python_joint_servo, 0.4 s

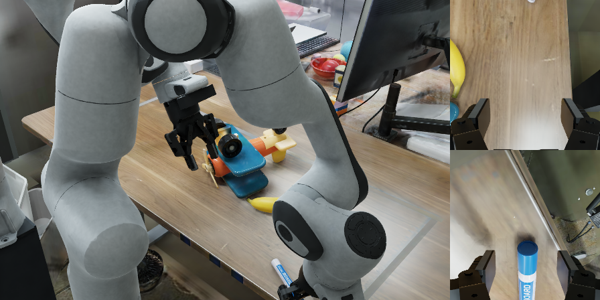R joints -15 12 -25 -151 56 141 -19, 317 -444 28, 21 41 -89, -90 44 -1, 50. L joints -28 -2 -11 -143 -53 151 51, 378 -106 176, 0 -50 -87, -100 0 0, 58. Camera -277 -785 800, 62 57 -54, 68 -73 0
right.servo_j([-0.262, 0.205, -0.433, -2.636, 0.977, 2.457, -0.335])
right.gripper.move(0.050)
left.servo_j([-0.497, -0.028, -0.190, -2.500, -0.927, 2.635, 0.889])
left.gripper.move(0.058)

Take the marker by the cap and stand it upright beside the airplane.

right.servo_j([-0.263, 0.216, -0.430, -2.627, 0.972, 2.440, -0.328])
